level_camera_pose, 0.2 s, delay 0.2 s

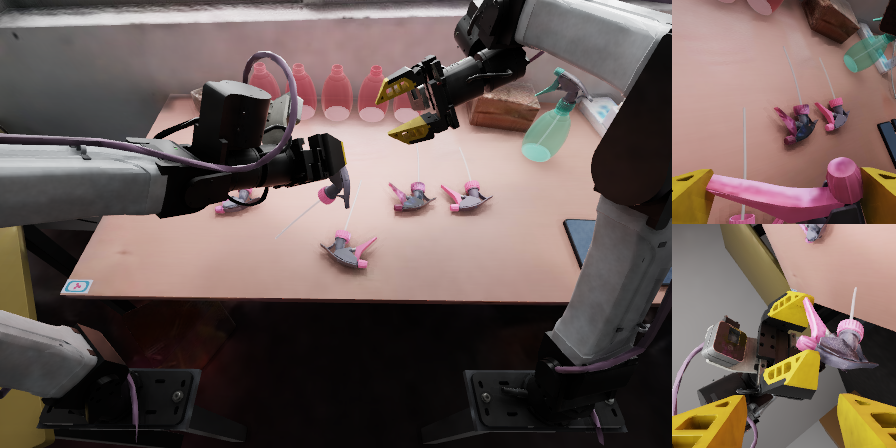R 82 314 435, -90 41 -14, 43 81 -40, 47. L -25 378 403, 64 48 60, 74 -58 -33, 71. Camera 558, 0 81 59, 100 0 0
R521579359410541486543581460047 L494595351564548560574442467071

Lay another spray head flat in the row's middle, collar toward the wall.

R519576358407534486537584459046 L494579351582512556553450432030
